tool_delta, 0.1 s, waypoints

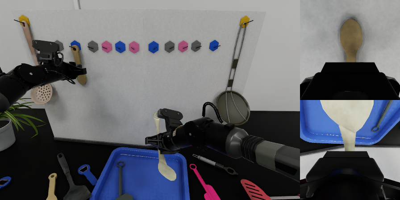R 39 384 426, -32 75 58, -95 -24 -22, 18. L -287 143 581, 14 10 99, -99 0 14, 32. Camera 549, 0 43 90, 100 0 0

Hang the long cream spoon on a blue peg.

R418518442491456486482 L502503475499499500501
